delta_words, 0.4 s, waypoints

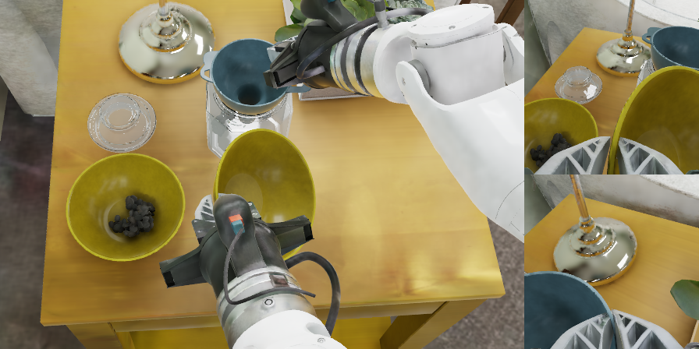R 57 683 510, -53 66 54, 79 14 60, 5. L -12 645 283, -26 53 80, 94 -5 34, 4. Camera 835, 5 89 44, 100 -6 0

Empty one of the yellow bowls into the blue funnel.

R right 0 close 5 L right 46 down 43 away 10 tipnear 3 ccw 3 tipright 11 close 4
